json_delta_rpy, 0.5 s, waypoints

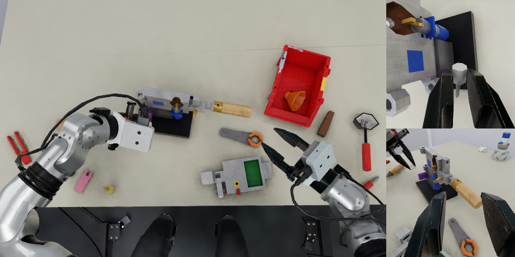R 299 -146 184, 61 78 -12, 78 -62 0, 35. L 328 114 110, 32 -52 -79, -87 17 -46, 13. Camera 137 -6 823, 26 2 -97, 8 -100 0

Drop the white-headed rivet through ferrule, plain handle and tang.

{"right": {"position": {"x": 0.0, "y": 0.1, "z": 0.1}, "rotation": {"roll": 0.1, "pitch": 0.0, "yaw": 0.1}}, "left": {"position": {"x": -1.9, "y": -53.2, "z": 65.2}, "rotation": {"roll": -26.8, "pitch": -0.2, "yaw": 24.9}, "grip": 0.00}}
